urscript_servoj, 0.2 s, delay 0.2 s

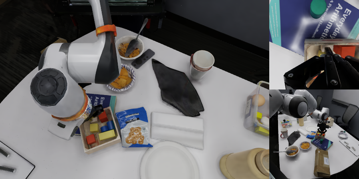R joints -1 62 1 -64 -4 119 -21, 729 -8 108, -14 -3 -99, -38 93 2, 0. Camera 922 167 732, -45 -2 -89, -2 100 -1
servoj([-0.0194, 1.0822, 0.0168, -1.1102, -0.0622, 2.0692, -0.3728])
rq_move(255)

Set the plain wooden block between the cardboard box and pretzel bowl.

servoj([-0.0029, 1.1614, 0.0041, -1.0021, -0.0652, 2.0246, -0.3385])
